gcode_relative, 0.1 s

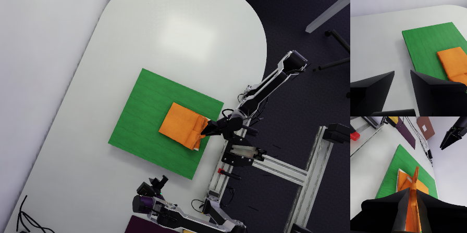R 165 -11 150, 57 66 -49, 62 4 78, 12. L 326 283 231, 45 -14 -88, -33 -94 -2, 37. Camera 295 61 1222, 3 -9 -100, -93 -36 1

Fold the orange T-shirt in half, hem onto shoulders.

T1 G91 G1 X-1.6 Y1.0 Z-2.0 A-0.8 B0.0 C0.4 S39.7
T2 G91 G1 X0.0 Y0.0 Z0.0 A0.0 B0.0 C0.0 S35.3
